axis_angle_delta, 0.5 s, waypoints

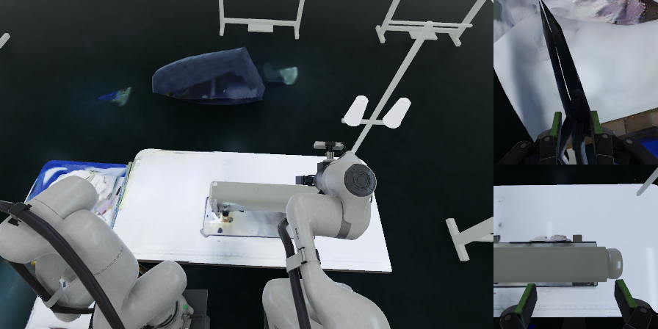R 353 -283 398, 49 1 -87, 0 -100 -1, 90. L 53 535 -76, -24 2 -97, 29 96 -5, 37. Camera -98 -36 1197, 54 -2 -84, 0 -100 2

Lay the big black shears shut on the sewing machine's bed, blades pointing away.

left position: 0.1 -0.1 0.9; rotation: -0.83 -0.55 -0.02 0.7; gripper: 0.0
